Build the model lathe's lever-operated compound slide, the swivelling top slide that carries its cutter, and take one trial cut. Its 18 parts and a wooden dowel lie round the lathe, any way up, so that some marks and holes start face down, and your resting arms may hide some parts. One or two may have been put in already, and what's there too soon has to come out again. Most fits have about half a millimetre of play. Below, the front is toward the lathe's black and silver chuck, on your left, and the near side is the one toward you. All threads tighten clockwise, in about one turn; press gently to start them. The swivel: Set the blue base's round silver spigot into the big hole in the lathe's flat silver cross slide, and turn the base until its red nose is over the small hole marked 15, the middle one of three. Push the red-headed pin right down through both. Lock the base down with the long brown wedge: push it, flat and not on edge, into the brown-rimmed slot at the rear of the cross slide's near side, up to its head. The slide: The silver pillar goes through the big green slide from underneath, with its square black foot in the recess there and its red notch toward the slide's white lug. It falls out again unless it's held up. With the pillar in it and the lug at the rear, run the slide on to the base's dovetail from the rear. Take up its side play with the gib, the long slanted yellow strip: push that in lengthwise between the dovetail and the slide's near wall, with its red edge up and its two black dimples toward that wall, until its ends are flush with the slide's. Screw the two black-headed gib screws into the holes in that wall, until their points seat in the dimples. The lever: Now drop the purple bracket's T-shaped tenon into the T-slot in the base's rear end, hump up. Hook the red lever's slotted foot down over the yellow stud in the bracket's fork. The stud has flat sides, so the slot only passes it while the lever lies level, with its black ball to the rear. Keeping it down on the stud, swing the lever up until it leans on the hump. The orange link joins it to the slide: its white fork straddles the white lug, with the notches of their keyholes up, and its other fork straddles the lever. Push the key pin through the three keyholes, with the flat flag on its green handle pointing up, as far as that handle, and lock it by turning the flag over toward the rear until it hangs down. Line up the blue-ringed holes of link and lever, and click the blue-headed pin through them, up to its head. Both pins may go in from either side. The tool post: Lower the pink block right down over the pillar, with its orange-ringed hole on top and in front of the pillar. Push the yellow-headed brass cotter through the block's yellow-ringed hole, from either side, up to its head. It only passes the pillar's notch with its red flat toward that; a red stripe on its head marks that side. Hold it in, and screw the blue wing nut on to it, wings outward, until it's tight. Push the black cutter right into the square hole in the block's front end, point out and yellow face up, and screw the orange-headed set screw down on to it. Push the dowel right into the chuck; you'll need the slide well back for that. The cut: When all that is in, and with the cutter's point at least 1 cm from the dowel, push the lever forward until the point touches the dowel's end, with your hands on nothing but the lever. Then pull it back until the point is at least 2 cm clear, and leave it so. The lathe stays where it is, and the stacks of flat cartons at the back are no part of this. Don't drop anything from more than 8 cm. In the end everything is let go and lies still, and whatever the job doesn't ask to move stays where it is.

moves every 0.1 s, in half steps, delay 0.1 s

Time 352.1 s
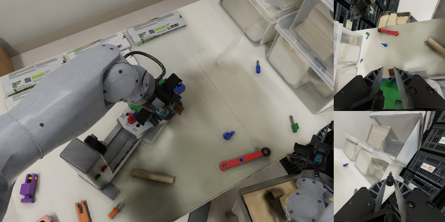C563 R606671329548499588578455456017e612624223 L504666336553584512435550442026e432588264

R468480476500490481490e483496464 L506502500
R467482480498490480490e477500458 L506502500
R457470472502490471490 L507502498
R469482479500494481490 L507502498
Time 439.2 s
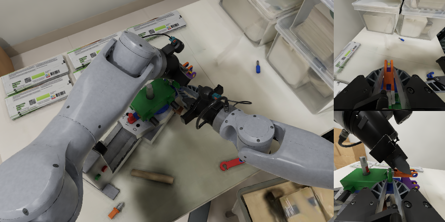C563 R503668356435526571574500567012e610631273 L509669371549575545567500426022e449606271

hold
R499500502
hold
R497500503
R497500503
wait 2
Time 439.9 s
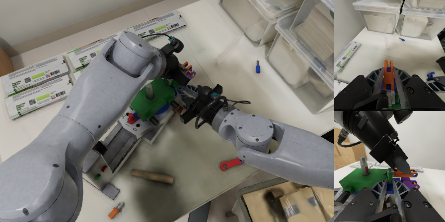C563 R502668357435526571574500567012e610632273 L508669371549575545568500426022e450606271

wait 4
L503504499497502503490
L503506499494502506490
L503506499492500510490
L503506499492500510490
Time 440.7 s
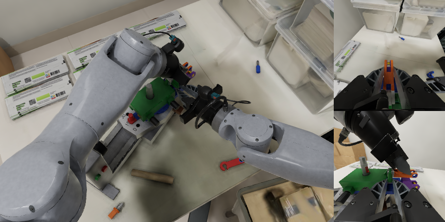C563 R502668357435526571574500567012e610632273 L508669371547577543567499426022e451605272

L503504499495502507514
L503502499499502504507
L503502499499500502505
L495504502
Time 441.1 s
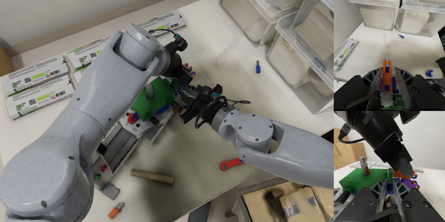C563 R502668357435526571574500567012e610632273 L509669370546579540567499426030e454603273

L495504502
L497502501
L496502501
L496502501
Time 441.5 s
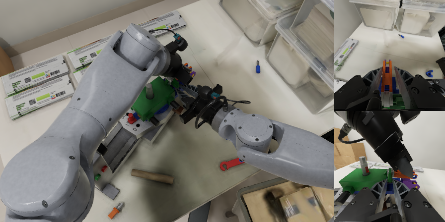C563 R502668357435526571574500567012e610632273 L509670370546579540567499426030e454603273

L492494499
L489484496
L479474488499500502511
L470474483499500502510
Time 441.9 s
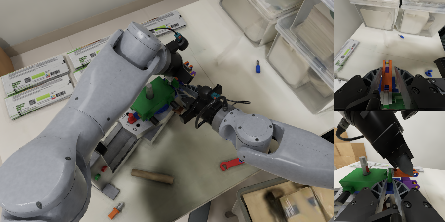C563 R502668357435526571574500567012e610632273 L509667370545580540567500425032e452602272

L464474481499498502505
L457476483
R500500500490500509490 L459478484
R500500500483500517490 L460482486
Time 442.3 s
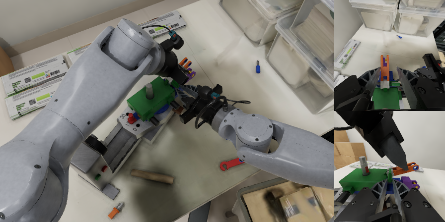C563 R502668357435526571574502567012e610632273 L506662365546580539566499425040e444600270

R502500501483500517490 L462484493
R502500501487500514490 L465488496
R503500499490502511490 L469490498e481478493
R503500499493502508490 L470492500e485476495
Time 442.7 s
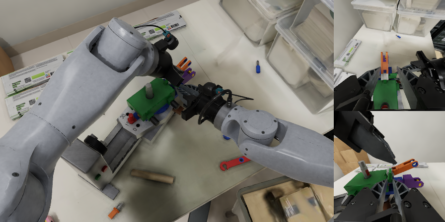C563 R502668357432526568573518566012e610632272 L503658362546580539566499425040e439599268

R500500500493500508490 L468496501500496506500
R500500500493500508490 L472498501
R502500501494500506490 L474498502
R502500501494500506490 L472498501
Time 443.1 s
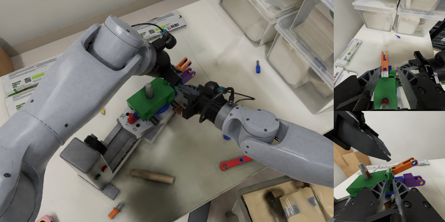C563 R502668357430526567572525565012e610632271 L502657361546580539566499425040e438596268

L474500502
R503500499489500513490 L477500505
R501500498479500524490 L479502505e494484498
R502502501474502527490 L481502506e496482499
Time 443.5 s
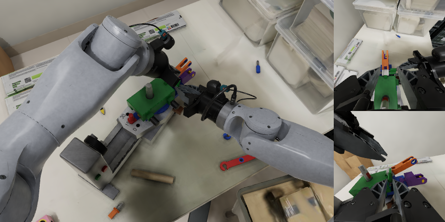C563 R502667357428525565569535563012e610633270 L501656361546580539566499425040e437596267

R502500501474502527490 L477504507
R502500501476500527490 L481502506
R502502501476500527490 L481502506
R502502501486500516490 L481504506
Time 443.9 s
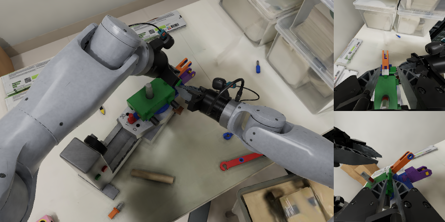C563 R502667357423522560559560554012e609635269 L500656361545580539566499425040e436594267

L483504507
L483504507
L483504505
L483504505
L483504505
L483504505
L483504505
L483504505
L485502505
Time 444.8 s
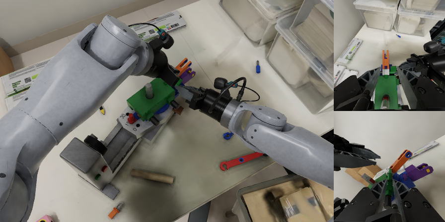C563 R502667357422520559556565552012e608635268 L500656361545580539566499425040e436594267

L488500504
L493500502
L494500500
L496500501
L495500502
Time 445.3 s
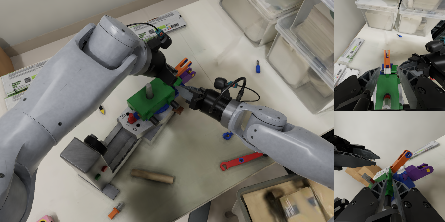C563 R502667357422520559556565552012e608635268 L499656361544581539567500426040e436594267

L495500502
hold
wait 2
R503500499498502499514
R503500499498502499507
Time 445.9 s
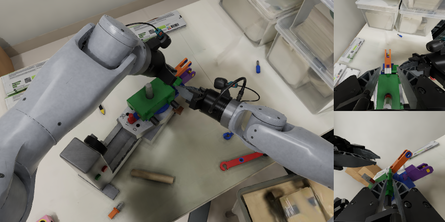C563 R502668357422521559556565551013e608635268 L498656361544581540567500426040e436593267

hold
hold
hold
hold
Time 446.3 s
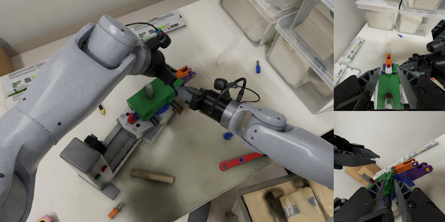C563 R502668357423521559557565551019e609635267 L498656361544581540567500426040e436593267

hold
R510500491
R519500481
R512496483501498498487
R503488492501498498487
R498482499502500501494
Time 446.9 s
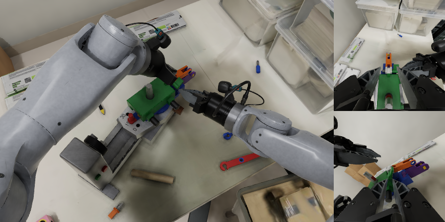C563 R504667354423521560557565551007e611633266 L498656361544581540567500426040e436593267

R497484501
R498484499
R497482501500500500505
R488490511500500500505
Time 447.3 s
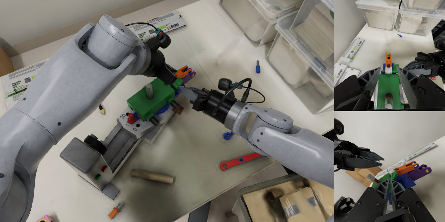C563 R504664354423521560557565551000e611633266 L498656361544581540567500426040e436593267

R480496521
R491500520
R507500517
R514506515
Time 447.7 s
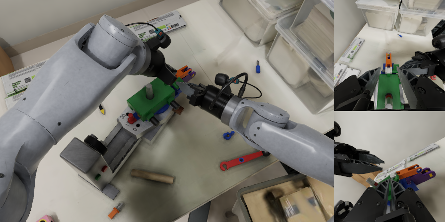C563 R502663357423521560557565551000e610634268 L498656361544581540567500426040e436593267

R514508515
R512512513
R511514512
R509516510
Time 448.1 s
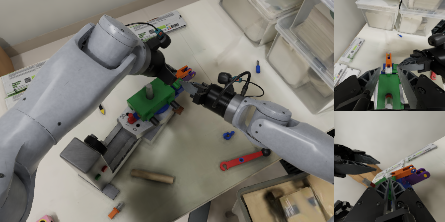C563 R504665359423521560557565551000e610634268 L498656361544581540567500426040e436593267

R506518506
R501520503
R498520499
R495518496
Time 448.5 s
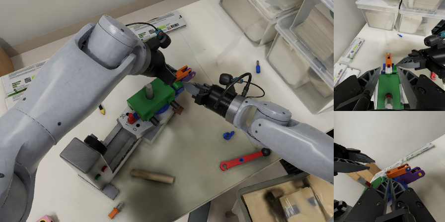C563 R506668360423521560557565551000e609635268 L498656361544581540567500426040e436593267

R491520495
R488516492
R487514489
R492508493
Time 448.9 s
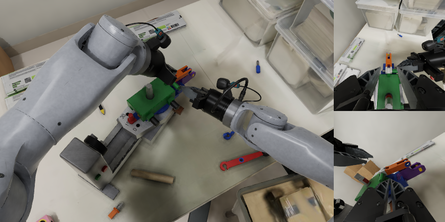C563 R504672359423521560557565551000e608636268 L498656361544581540567500426040e436593267

R498504499
R509500499
R515498495
R516498491
